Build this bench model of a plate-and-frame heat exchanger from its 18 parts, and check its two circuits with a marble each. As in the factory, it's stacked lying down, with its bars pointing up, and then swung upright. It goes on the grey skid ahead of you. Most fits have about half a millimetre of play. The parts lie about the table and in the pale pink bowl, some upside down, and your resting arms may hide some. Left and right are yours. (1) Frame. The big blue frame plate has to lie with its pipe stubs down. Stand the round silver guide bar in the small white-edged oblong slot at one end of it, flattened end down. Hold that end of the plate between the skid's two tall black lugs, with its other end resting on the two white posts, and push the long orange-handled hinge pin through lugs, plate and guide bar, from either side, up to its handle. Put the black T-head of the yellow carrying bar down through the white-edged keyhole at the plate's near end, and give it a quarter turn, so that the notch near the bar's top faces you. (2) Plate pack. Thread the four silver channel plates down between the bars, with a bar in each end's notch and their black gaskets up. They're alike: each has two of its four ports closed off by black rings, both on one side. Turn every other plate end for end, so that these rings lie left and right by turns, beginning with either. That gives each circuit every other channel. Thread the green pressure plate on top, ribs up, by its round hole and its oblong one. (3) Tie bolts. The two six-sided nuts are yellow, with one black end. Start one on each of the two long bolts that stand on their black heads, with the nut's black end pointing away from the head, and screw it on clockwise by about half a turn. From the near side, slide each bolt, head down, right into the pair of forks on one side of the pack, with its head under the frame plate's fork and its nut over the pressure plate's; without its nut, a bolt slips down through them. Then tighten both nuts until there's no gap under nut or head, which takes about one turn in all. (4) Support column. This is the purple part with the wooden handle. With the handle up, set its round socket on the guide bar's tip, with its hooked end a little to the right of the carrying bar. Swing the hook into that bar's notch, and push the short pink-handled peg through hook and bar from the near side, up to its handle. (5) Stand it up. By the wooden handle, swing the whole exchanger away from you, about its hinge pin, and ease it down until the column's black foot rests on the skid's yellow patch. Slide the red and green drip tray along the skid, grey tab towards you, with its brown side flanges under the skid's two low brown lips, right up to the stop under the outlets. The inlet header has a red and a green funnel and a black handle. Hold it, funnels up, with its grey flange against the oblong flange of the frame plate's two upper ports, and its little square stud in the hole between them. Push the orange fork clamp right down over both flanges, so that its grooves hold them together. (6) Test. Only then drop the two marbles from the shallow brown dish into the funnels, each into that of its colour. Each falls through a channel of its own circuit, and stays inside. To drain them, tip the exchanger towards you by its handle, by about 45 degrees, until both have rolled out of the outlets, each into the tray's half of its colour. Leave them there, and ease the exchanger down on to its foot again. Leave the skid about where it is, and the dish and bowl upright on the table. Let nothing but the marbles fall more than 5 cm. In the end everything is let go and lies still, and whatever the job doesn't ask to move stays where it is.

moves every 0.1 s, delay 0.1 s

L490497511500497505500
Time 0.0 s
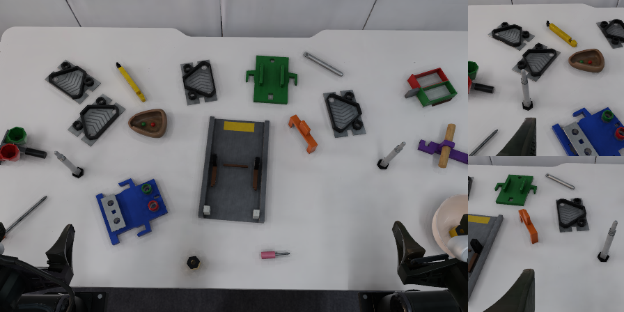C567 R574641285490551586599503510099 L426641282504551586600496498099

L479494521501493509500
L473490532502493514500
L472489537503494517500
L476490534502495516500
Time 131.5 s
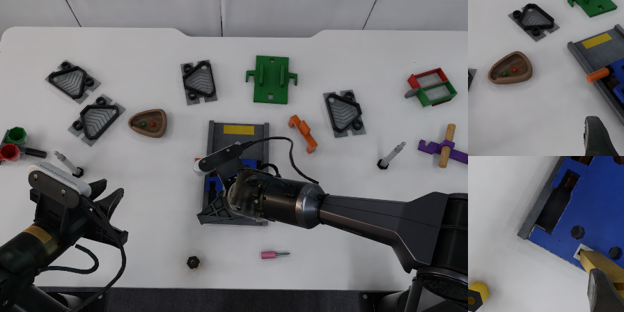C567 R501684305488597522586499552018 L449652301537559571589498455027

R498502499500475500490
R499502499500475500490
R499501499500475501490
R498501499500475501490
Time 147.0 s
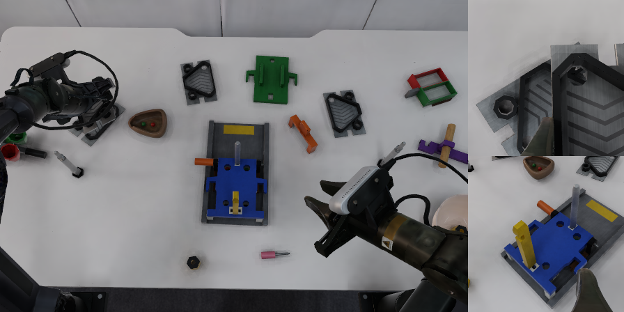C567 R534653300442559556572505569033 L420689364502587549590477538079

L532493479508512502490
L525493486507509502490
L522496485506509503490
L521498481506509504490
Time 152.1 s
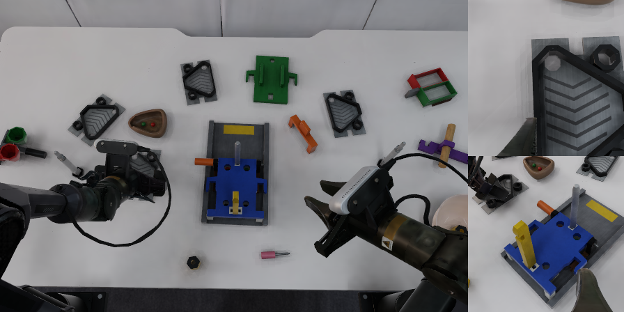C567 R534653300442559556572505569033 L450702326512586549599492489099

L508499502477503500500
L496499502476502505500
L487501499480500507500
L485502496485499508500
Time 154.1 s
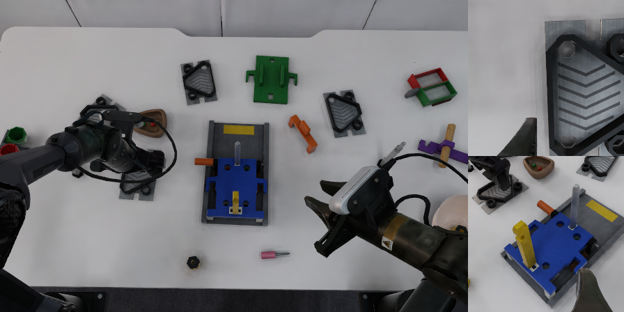C567 R534653300442559556572505569033 L445699329501599516600500492099

hold
L500510503
L499518505500499500500
L499518506
L500517507
L501514507
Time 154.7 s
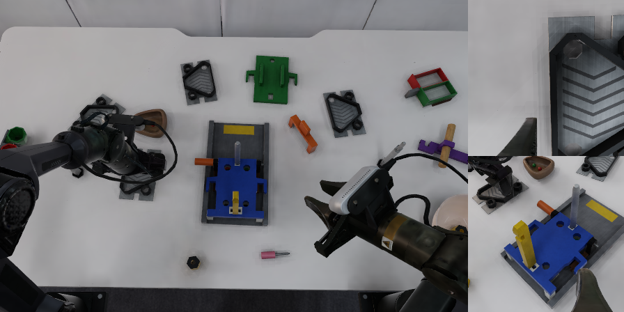C567 R534653300442559556572505569033 L445705329501599514600500493099

L501513506503499499500
L501509505
L500508504
L500509502
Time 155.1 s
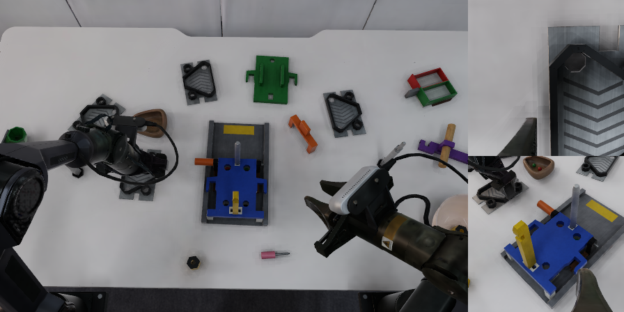C567 R534653300442559556572505569033 L445708331501599516600500493099

L500510502
L500510501
L500509502
L500506502
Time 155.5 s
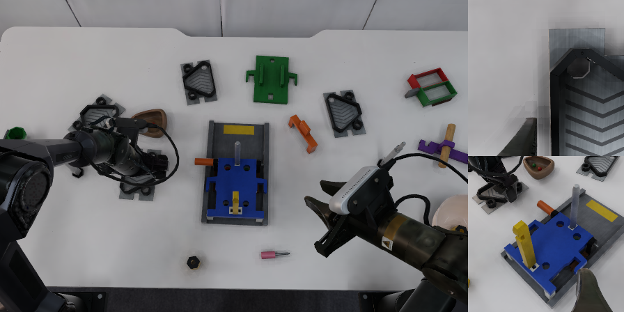C567 R534653300442559556572505569033 L445712331501599516600500493099

L500503501
hold
hold
L500500501501500500460
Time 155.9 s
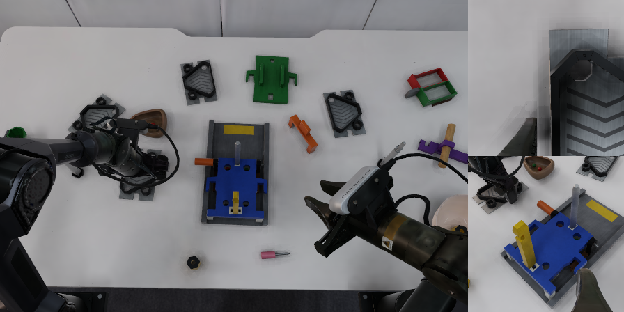C567 R534653300442559556572505569033 L445712331501599516600500493099

L500500501501500500460
L500500500500500500460
L500500500500500500460
L500500500500500500460
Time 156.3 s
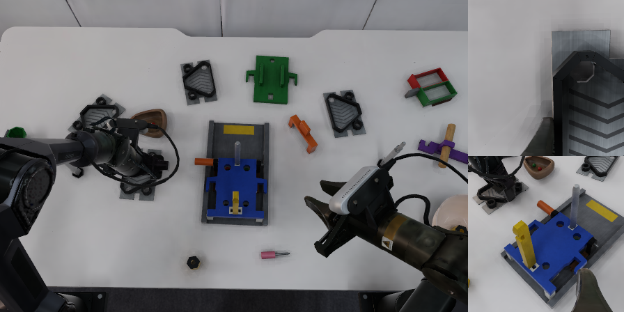C567 R534653300442559556572505569033 L445712331501599516600500494079

L500500500500500500460
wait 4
L500488500
L501476499
L502462500502500499490
L505453502504501498490
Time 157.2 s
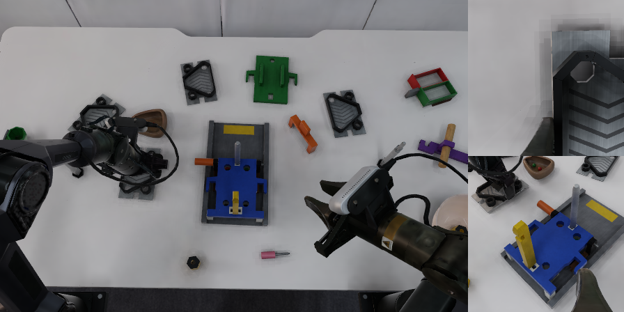C567 R534653300442559556572505569033 L445708331501599517600500494079

L511443504509501497490
L516435505513501496490
L524430502515501495490
L527429498515501494490
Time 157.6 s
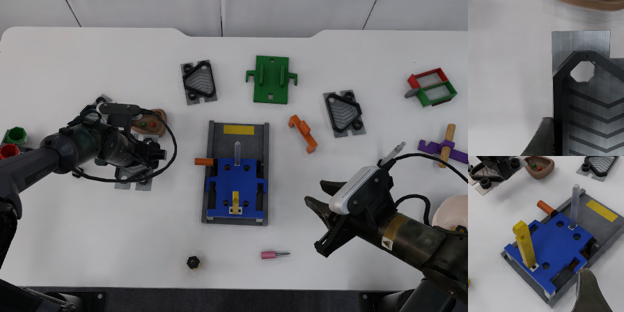C567 R534653300442559556572505569033 L448689332505596528600497493079

L532432494514502494490
L536433492513502494490
L543439489511501494490
L549444487509499495490
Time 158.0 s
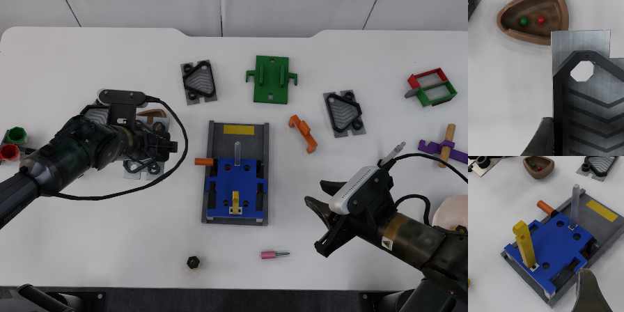C567 R534653300442559556572505569033 L460669330511590542599492490079

L549461488505498497490
L546474490503497499490
L543484492501497501490
L529491494
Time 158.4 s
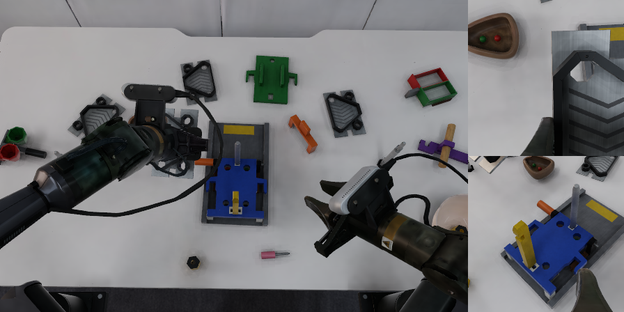C567 R534653300442559556572505569033 L476660327512588546599491491079

L529498494500498502490
L533502493500497503490
L538504492500497504490
L530502494500498503490
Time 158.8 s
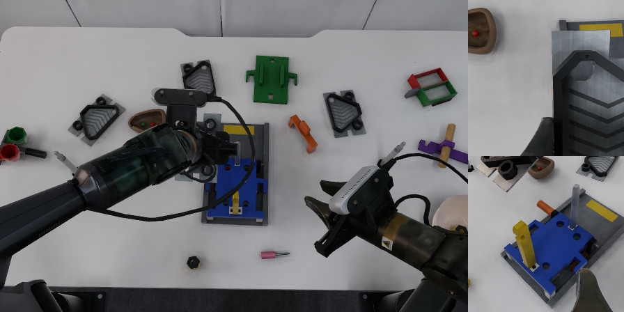C567 R534653300442559556572505569033 L487662325508589545600494493079

L524500493501498503490
L520499493502497503490
L518499493502497503490
L516498494502498502490
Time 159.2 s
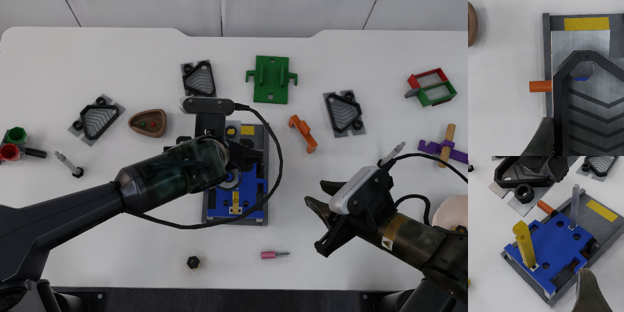C567 R534653300442559556572505569033 L495664322504589546600497496079

L512497495
L510496496502499501490
L509496497
L509496497502499501490
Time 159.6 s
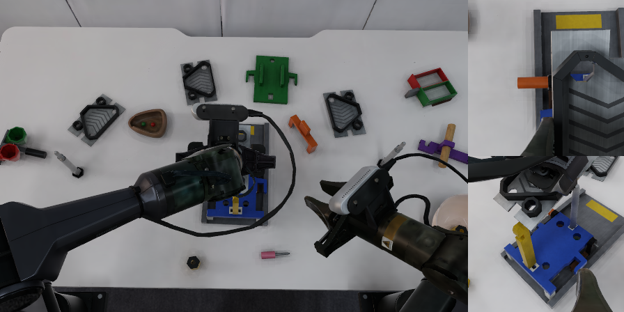C567 R534653300442559556572505569033 L499664321504588547600498496079

L509496497
L508496497502499502490
L505496498
L503495499
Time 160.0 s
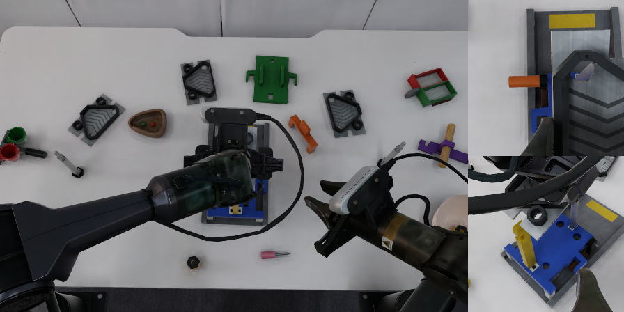C567 R534653300442559556572505569033 L501665320502588548600499497079

L501494500
L500494500
L500494500
L500494500
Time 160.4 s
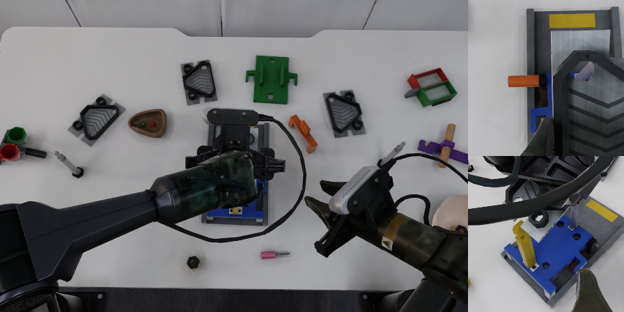C567 R534653300442559556572505569033 L501665320502588548600500497079

L501495500
L501496500
L500498500
hold
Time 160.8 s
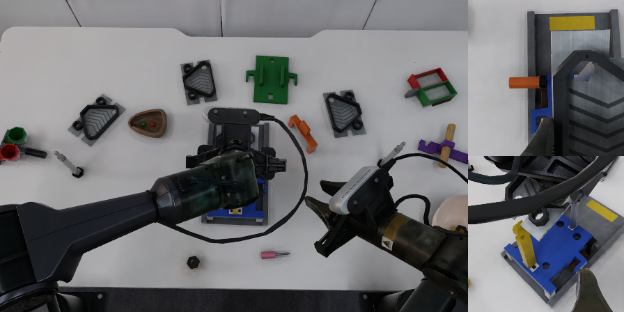C567 R534653300442559556572505569033 L502664320501587548600500497079

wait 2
L501503500498500499490
L502507500496500499490
L502511501494500499490
L501515500491500500490
L500518501490500500490
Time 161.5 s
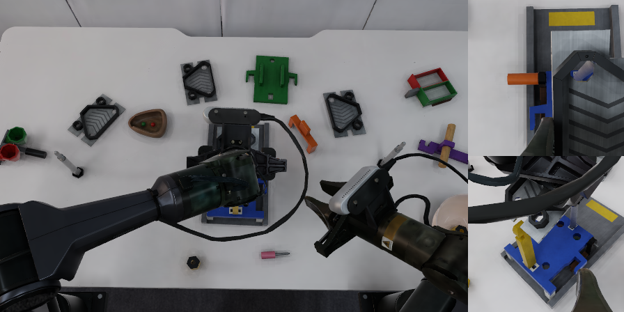C567 R534653300442559556572505569033 L502666320501589545600500498079

L501519501489500500490
L501519500489500500490
L501517500489500500490
L500514500491500500490
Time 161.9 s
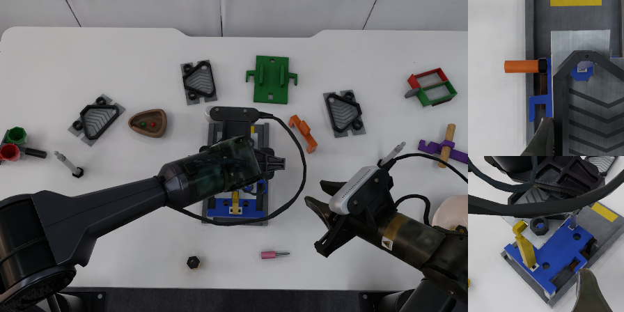C567 R534653300442559556572505569033 L502671320501594535600500498079

L500512500493500500490
L501511500495500499490
L501509500497500499490
L500508500
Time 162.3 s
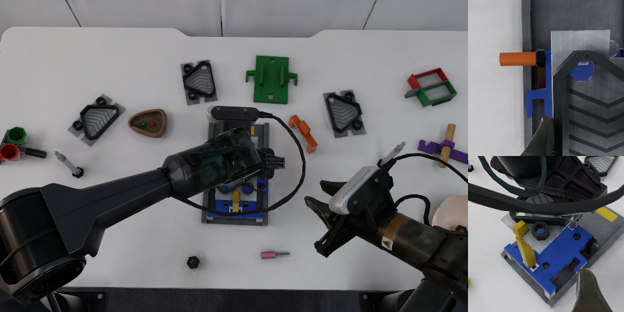C567 R534653300442559556572505569033 L502674320501595530600500498079

L500508500
L500510500
L500511500
L500510500
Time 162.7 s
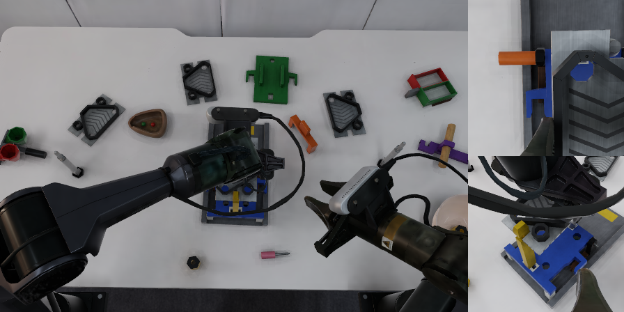C567 R534653300442559556572505569033 L502675320501595530600500497079

L499508501
L499506501
L499506501
L499506500
L499506500
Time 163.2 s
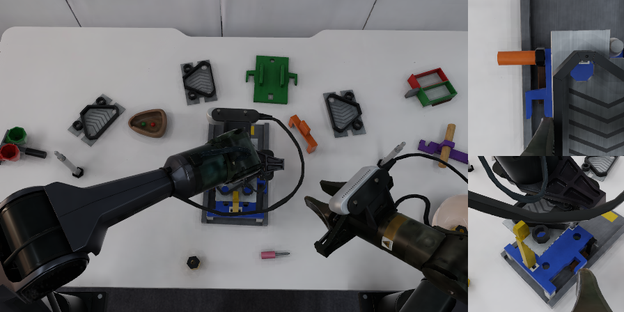C567 R534653300442559556572505569033 L502676320501595530600500497079

L500505500
L500503499
hold
hold
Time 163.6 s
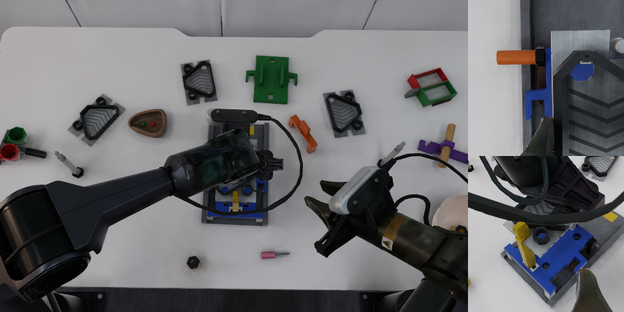C567 R534653300442559556572505569033 L502677320501596529600499498079

hold
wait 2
L500507499493500501490
L500515498487501501490
L501523499486501501490
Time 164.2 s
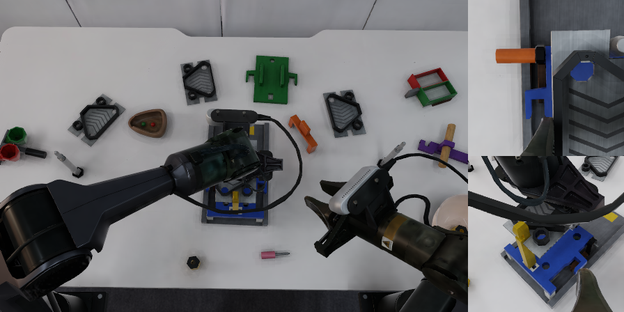C567 R534653300442559556572505569033 L502679320502597524600499498079

L501525498489501501490
L501526499494500501490
L501525500
L501525501
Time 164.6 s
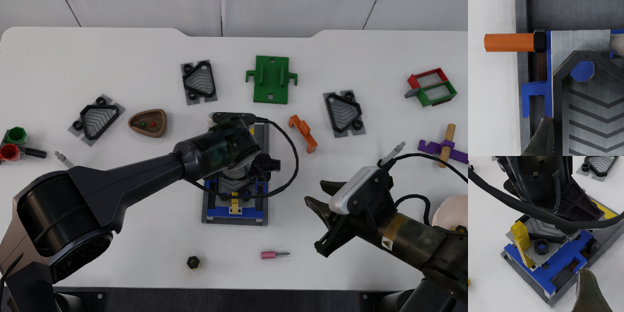C567 R534653300442559556572505569033 L502688320500599514600500498079

L501524500
L500519500
L500516500
L500514500
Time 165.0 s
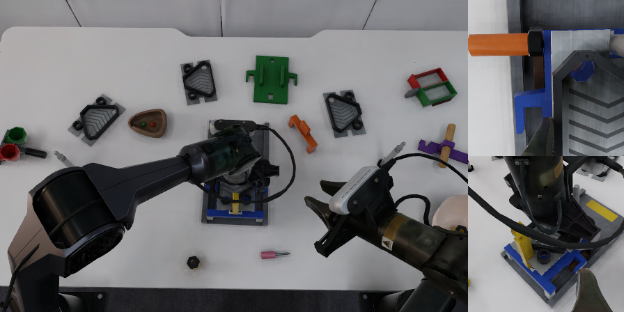C567 R534653300442559556572505569033 L502694320501599514600500497079

L500512500
L500511500
L499510500
L499510500
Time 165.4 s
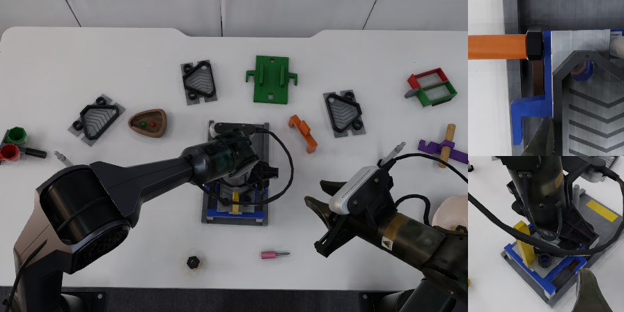C567 R534653300442559556572505569033 L502698320501599514600499498079

L499510500
L499508500
L499505500
L499502500
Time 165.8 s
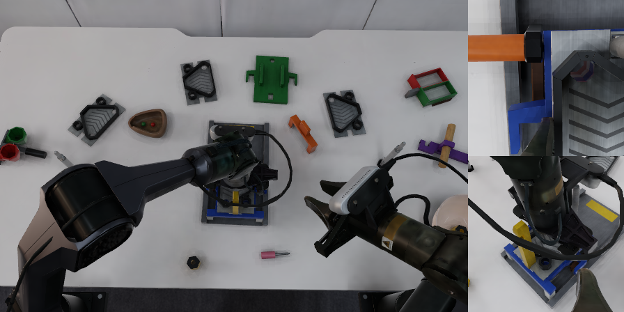C567 R534653300442559556572505569033 L502700320501599514600499498079

L499502500
L499502500
L499502500
L499502500
L499502499
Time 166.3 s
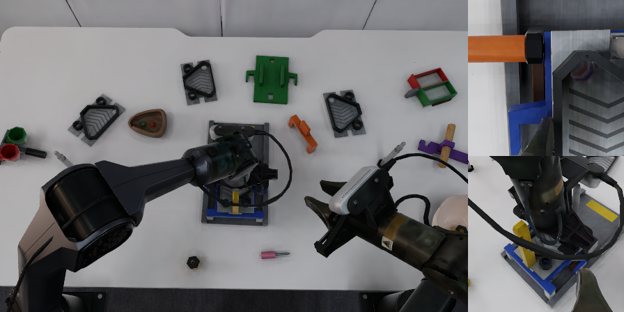C567 R534653300442559556572505569033 L502700320501599514600499498079

L499502499
hold
hold
hold
L499501500500500500515
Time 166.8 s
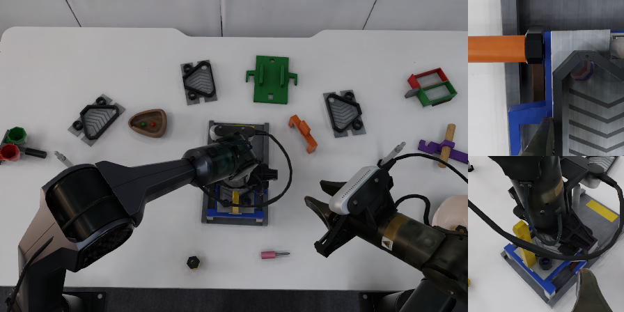C567 R534653300442559556572505569033 L502700320501599514600499498079

L499501500500500500515
L499501500500500500513
L501498500
L502497501
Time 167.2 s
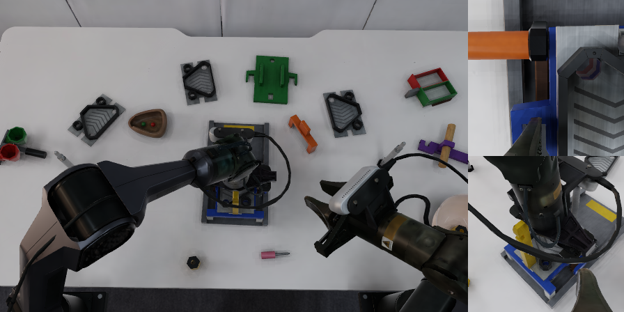C567 R534653300442559556572505569033 L501701320500599514600500498093

L502496501
L501497501
L501497501
L501497501
L501497501
L501497501
L501498501
L501498501
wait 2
L500488497
L499478493499500500500
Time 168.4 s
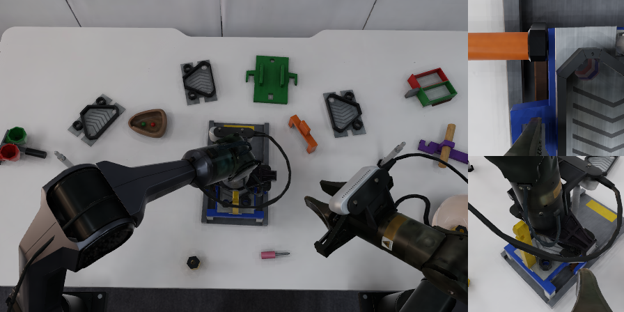C567 R534653300442559556572505569033 L502700320501599514600499498093

L499469492499500501506
L498466490498500501506
L499466489
L499466488
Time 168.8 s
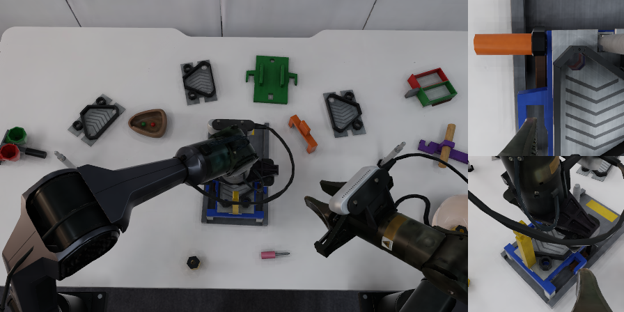C567 R534653300442559556572505569033 L501689320501599516600499498099

L497474504501498501500
L494482520504496501500
L493490525505496501500
L490496534507495502500
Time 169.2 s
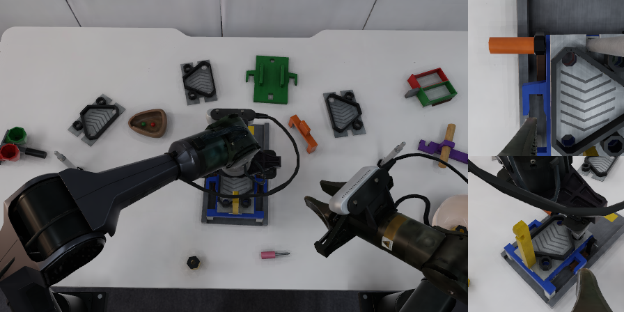C567 R534653300442559556572505569033 L501681323502598519600498500099

L489501539508494502500
L489504543508494501500
L492506532506495501500
L492506533507495501500
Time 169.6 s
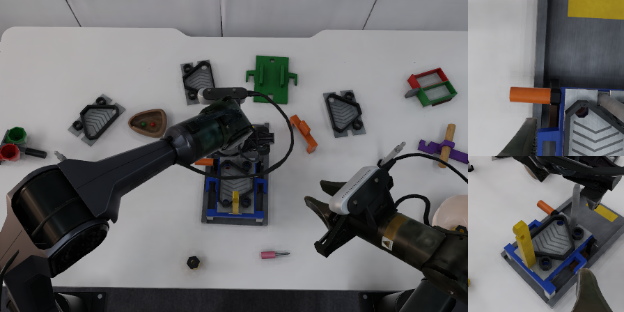C567 R534653300442559556572505569033 L497680336499596528600499506099

L490507536507495501500
L489507542508495501500
L490507533506496501500
L489507533506496501500
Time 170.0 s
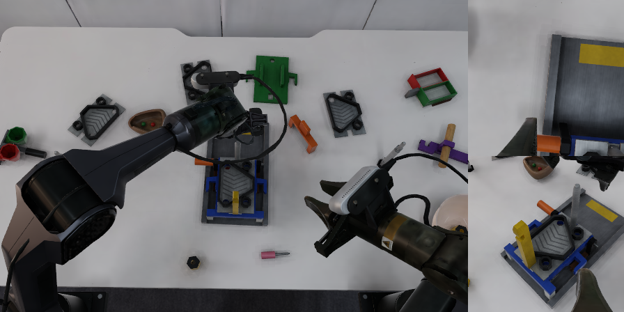C567 R534653300442559556572505569033 L494681347497593536599499510099

L489508536507496501500
L488509541508496500500
L489508532506496500500
L488510532506497501500
